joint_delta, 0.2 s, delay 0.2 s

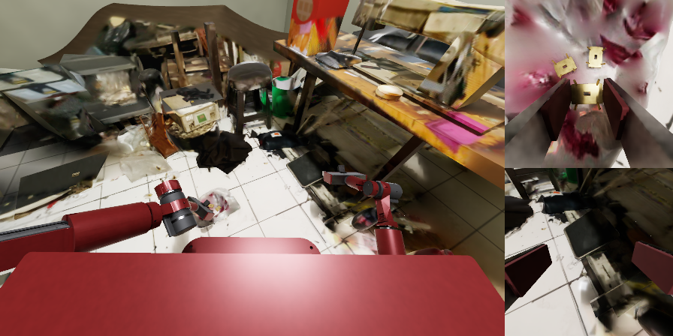R joints 112 -76 -86 -81 17 58 -7, 628 -428 322, 73 0 -68, 0 -100 0, 92. L joints -129 -119 146 51 16 -30 -40, 529 258 75, 31 -24 -92, -61 -79 0, 33. Torso joints 166. Base. Camera 96 -1 1050, 61 0 -79, 1 -100 1

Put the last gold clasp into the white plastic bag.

L521521506447502525500482 B500500500
